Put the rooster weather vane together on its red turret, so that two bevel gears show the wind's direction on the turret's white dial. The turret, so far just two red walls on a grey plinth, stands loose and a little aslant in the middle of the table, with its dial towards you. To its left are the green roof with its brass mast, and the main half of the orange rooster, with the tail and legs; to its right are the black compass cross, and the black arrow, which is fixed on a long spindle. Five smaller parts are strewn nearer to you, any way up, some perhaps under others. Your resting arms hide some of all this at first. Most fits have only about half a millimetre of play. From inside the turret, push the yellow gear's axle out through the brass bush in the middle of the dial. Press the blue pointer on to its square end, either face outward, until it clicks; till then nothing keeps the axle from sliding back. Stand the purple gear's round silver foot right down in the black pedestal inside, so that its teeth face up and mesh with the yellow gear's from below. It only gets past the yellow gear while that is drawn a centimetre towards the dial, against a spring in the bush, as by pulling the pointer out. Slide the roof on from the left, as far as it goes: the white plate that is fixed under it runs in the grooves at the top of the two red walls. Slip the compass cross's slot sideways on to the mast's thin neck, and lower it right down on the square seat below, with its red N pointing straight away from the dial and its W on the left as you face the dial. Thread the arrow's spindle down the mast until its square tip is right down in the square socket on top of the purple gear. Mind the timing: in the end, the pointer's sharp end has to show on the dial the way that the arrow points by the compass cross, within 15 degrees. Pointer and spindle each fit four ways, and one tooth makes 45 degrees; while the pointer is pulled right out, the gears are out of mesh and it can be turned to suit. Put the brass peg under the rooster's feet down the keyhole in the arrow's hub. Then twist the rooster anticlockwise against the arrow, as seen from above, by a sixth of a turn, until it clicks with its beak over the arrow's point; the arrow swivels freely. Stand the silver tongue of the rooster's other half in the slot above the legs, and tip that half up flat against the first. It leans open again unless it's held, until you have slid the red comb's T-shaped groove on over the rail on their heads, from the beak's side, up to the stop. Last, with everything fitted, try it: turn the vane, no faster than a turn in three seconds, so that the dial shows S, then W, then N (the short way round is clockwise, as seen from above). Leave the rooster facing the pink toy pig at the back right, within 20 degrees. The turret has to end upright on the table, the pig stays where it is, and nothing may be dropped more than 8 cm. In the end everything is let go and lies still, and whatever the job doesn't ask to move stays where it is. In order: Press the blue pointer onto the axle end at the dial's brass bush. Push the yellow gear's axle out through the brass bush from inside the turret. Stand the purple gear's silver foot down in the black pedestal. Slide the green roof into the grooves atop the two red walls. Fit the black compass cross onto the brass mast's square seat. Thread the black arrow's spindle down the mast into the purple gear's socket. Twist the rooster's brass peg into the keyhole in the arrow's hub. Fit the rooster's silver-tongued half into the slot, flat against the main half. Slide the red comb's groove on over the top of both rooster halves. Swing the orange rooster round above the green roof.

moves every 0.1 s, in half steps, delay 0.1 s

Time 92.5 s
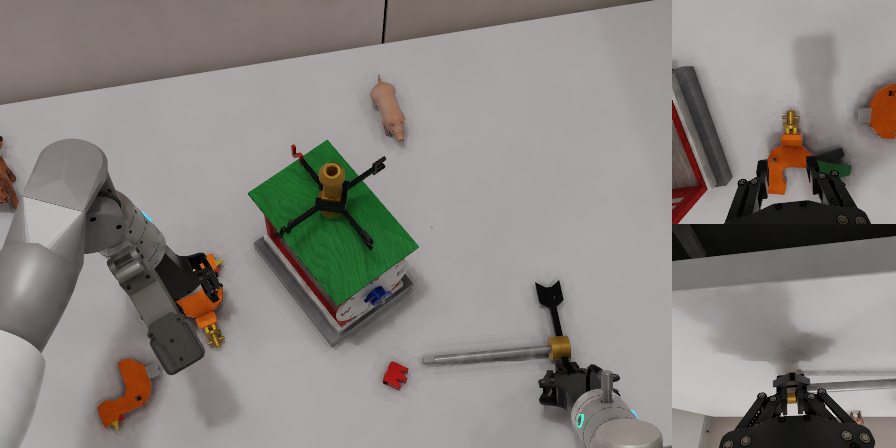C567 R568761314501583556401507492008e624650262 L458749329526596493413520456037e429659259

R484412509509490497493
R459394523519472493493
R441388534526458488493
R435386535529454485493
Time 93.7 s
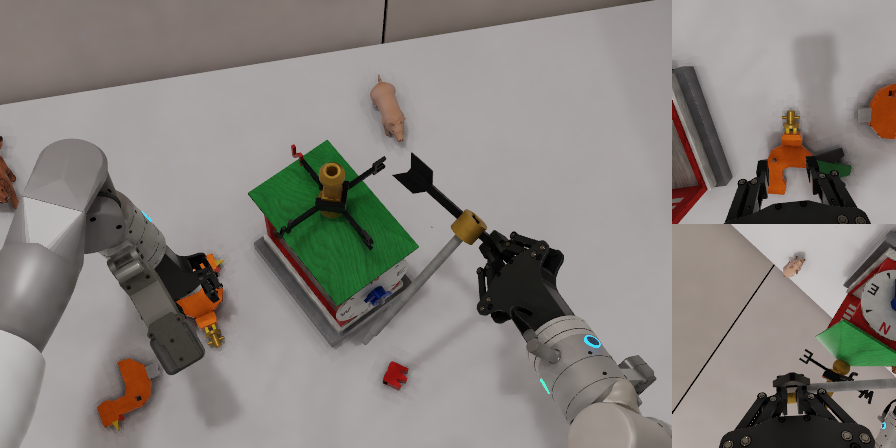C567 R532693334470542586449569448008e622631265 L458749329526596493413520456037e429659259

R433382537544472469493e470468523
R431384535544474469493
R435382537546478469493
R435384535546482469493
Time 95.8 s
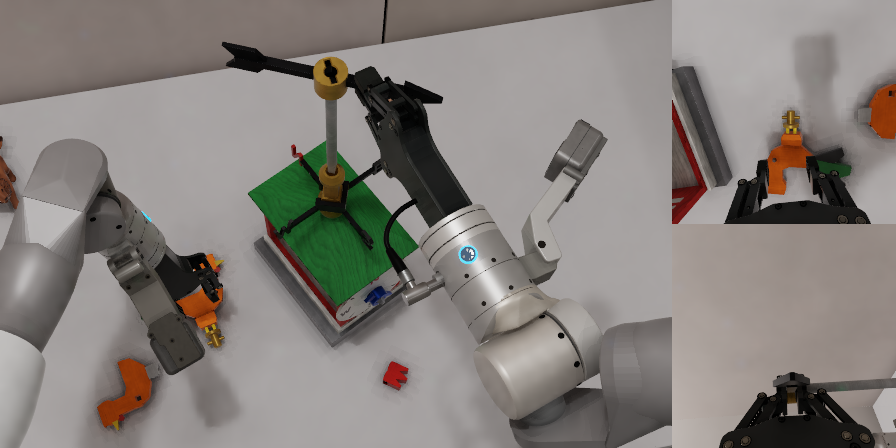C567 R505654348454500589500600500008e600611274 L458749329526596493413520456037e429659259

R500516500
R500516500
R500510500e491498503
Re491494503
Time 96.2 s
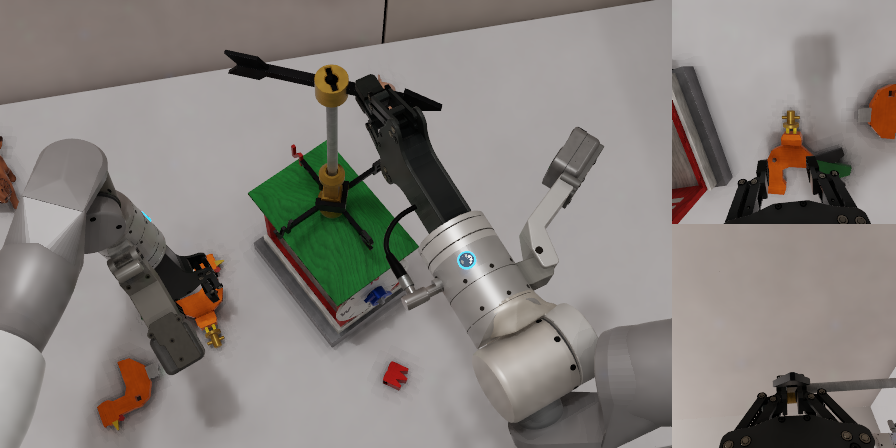C567 R505657348454500589499600500008e599612275 L458749329526596493413520456037e429659259

hold
hold
hold
R502512500
R502524502
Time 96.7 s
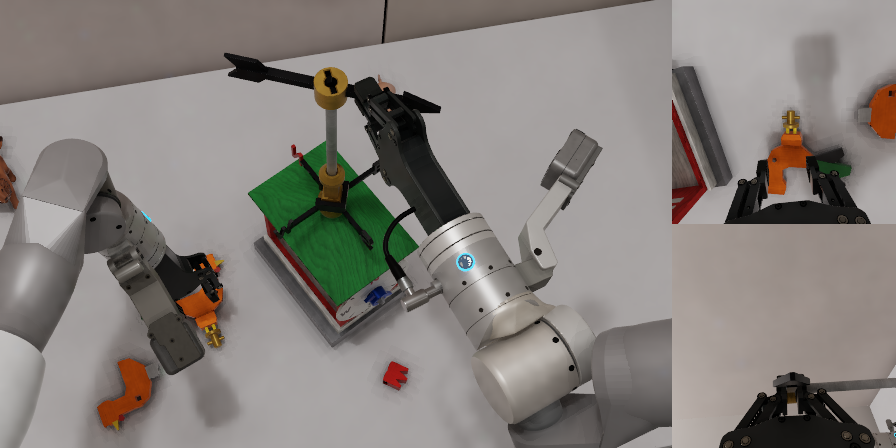C567 R505658348454499589499600500008e598613276 L458749329526596493413520456037e429659259

R500546500
R500556500
R500564500
R500564500
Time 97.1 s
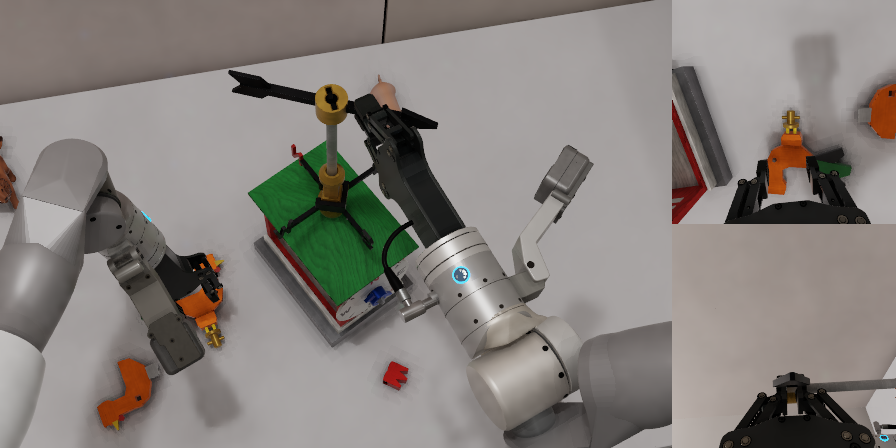C567 R505668348454499589499600501008e596619279 L458749329526596493413520456037e429659259

R500564500
R500562500
R502562500
R502562498
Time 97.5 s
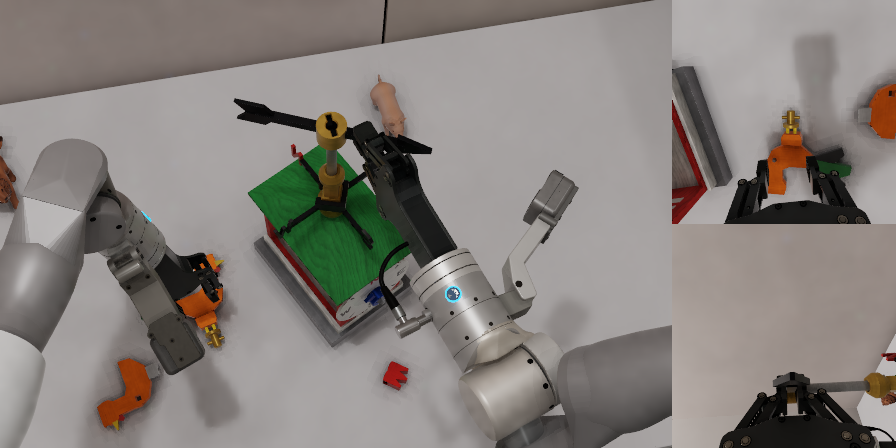C567 R505678348454499589499600501008e593625281 L458749329526596493413520456037e429659259

R502552498
R502542500
R502530500
R502524500
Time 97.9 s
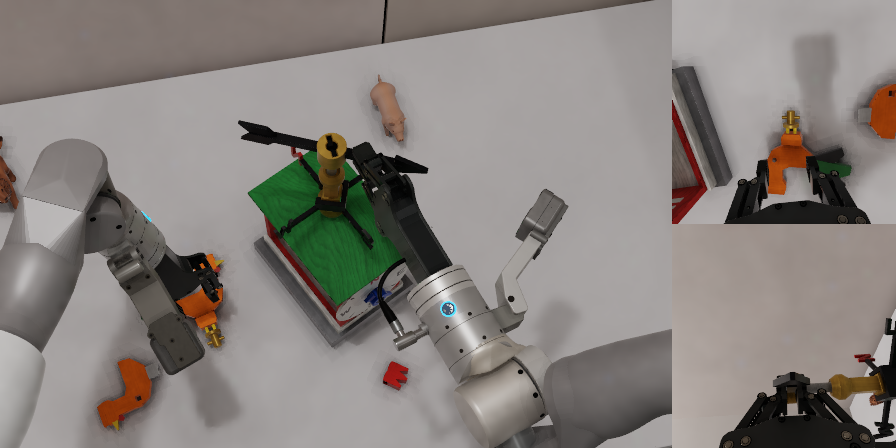C567 R505686348454499589499600500008e591631283 L458749329526596493413520456037e429659259

R502520500
R502520500
R502514500
R502508500
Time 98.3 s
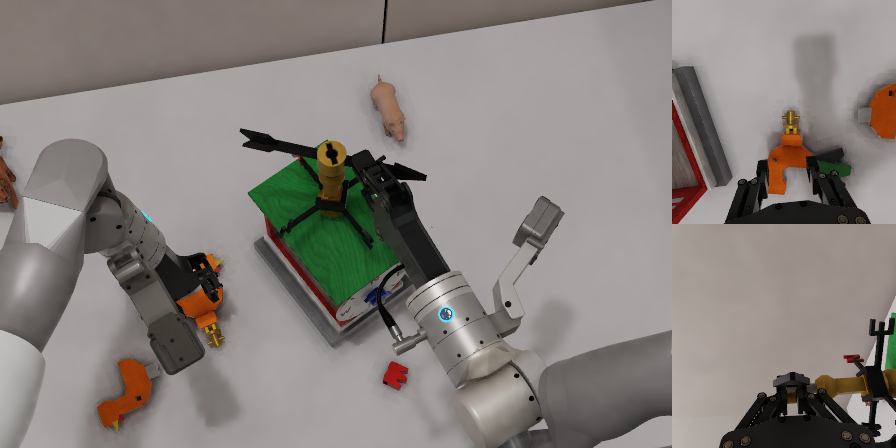C567 R505689348454500589500600500008e590633283 L458749329526596493413520456037e429659259

R502504500
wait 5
R502506500
R502510500
R500512500
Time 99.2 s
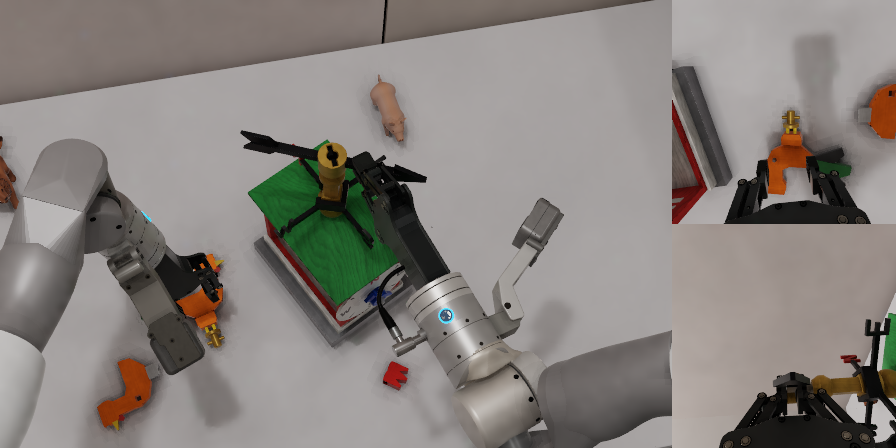C567 R505690348454500589499600500008e590634284 L458749329526596493413520456037e429659259

R500514500
R500508500
hold
hold
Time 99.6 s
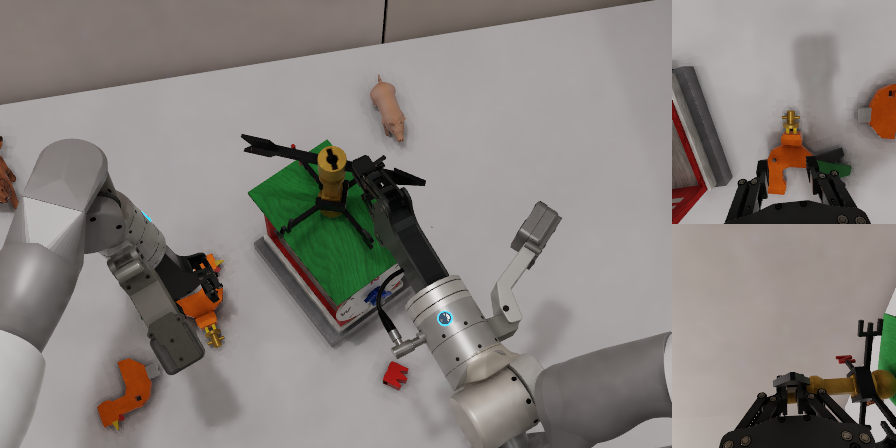C567 R505692348454499589499600500008e590635284 L458749329526596493413520456037e429659259

hold
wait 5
R502502500500500500514
R500500500500500500512
R500500498500500500509
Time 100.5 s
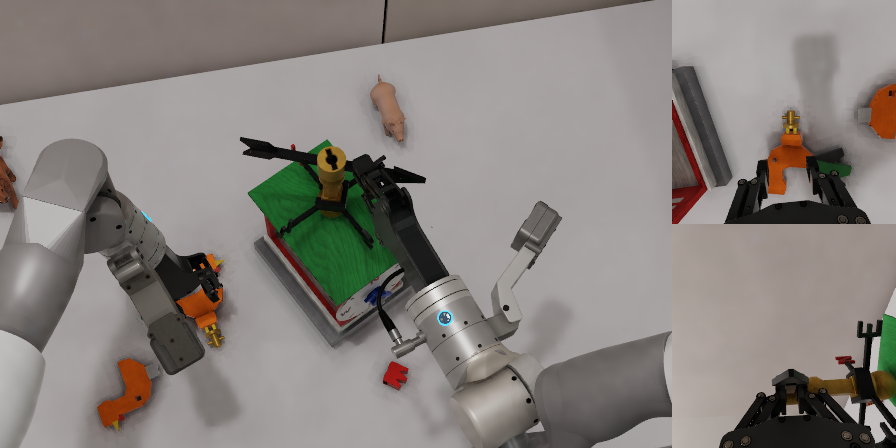C567 R505692348454500589500600500018e590635284 L458749329526596493413520456037e429659259

R498494498
R498494498
R498494500
R498494500
R498496500
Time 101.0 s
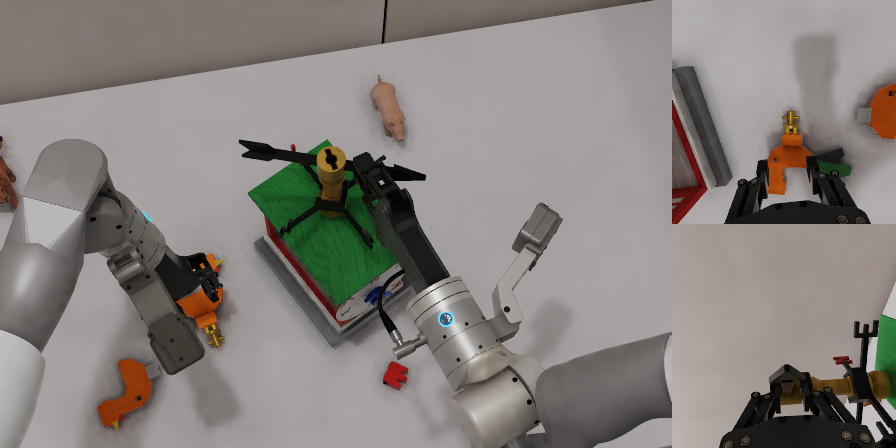C567 R505692348454500589500600500018e590635284 L458749329526596493413520456037e429659259

hold
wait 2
R506498489
R512498478
R523500459498498502500
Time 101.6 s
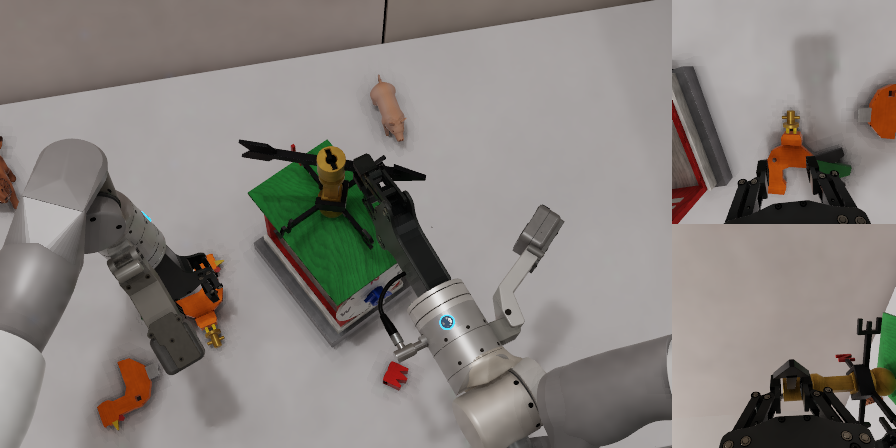C567 R506691346454499589499600501018e592634283 L458749329526596493413520456037e429659259

R532498447493498503500
R529484462480494509500
R524468482467490515500e572444462
R522448502458486521505e589428443
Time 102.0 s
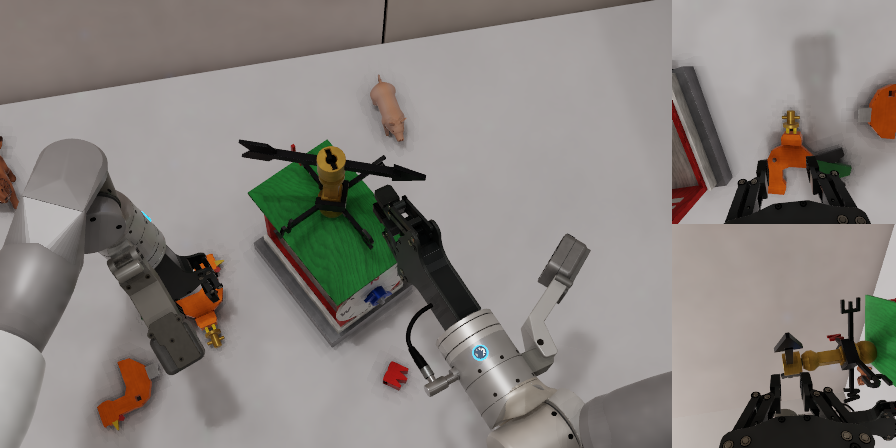C567 R511688338447512584492598481019e604627276 L458749329526596493413520456037e429659259

R521442508448484527505
R522440514448486527500
R524448516450486528500
R524462516450484528500e570518437
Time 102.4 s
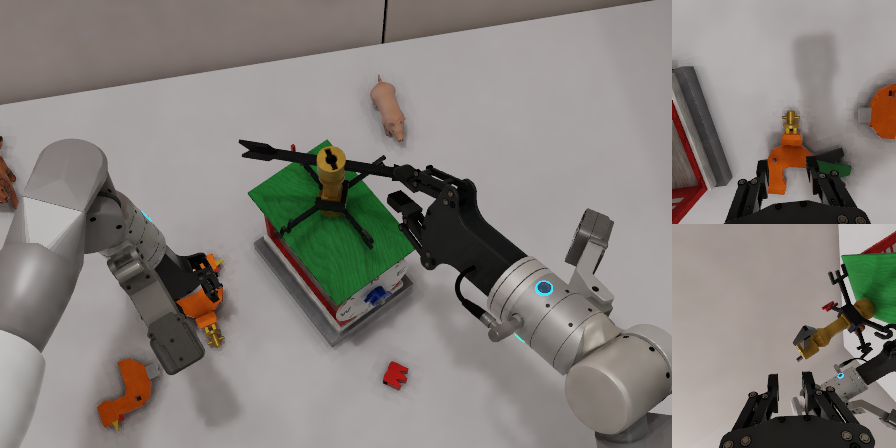C567 R514680338433532567479578441023e620620264 L458749329526596493413520456037e429659259

R527474519448486527500e557538453
R529494519446488529500
R525508519446486527500
R525526519447484525500
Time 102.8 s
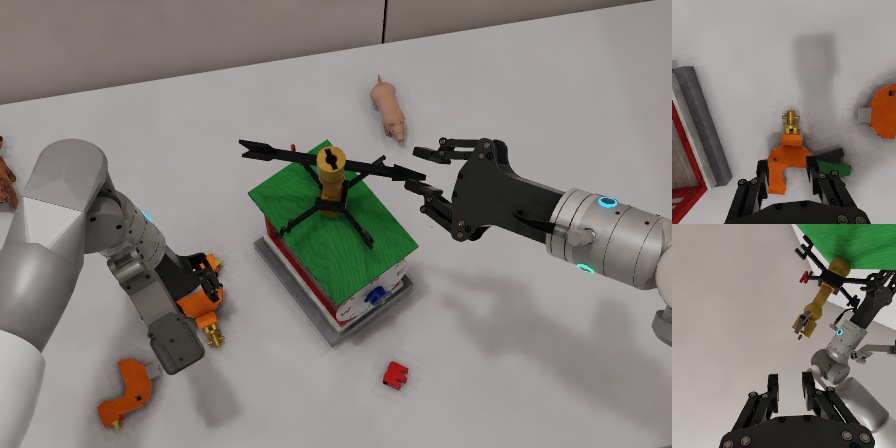C567 R518680340418539542476543413023e625625260 L458749329526596493413520456037e429659259

R523536518447484525500e485534528
R524546516450488522500e478540535
R520548514454490520500
R512538510469492515500
